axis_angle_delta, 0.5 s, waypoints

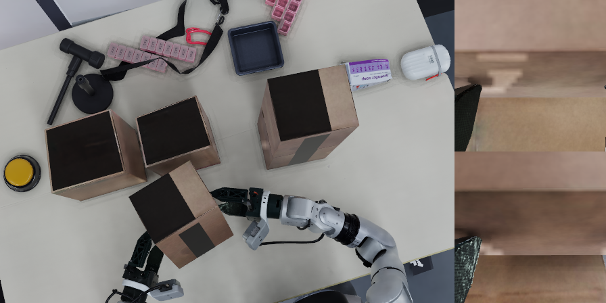R 301 90 168, 43 89 -17, 27 6 96, 82. L 268 242 169, 79 -59 -18, -27 -8 -96, 82. Camera 200 105 1547, 14 -5 -99, -33 -94 0

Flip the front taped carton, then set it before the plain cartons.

right position: -0.7 5.9 -2.9; rotation: 0.19 -0.97 0.17 12.5
left position: 0.7 2.4 -3.2; rotation: 0.31 -0.74 0.60 15.1
